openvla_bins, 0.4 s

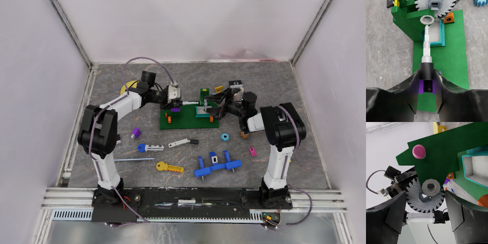R 111 -84 1005, -83 -39 41, 3 69 72, 70. L -22 -88 1021, 88 9 46, 3 97 -24, 24. Camera 962, -3 -48 -88

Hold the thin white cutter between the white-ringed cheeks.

126 128 130 128 128 128 83 128 128 128 128 128 128 2
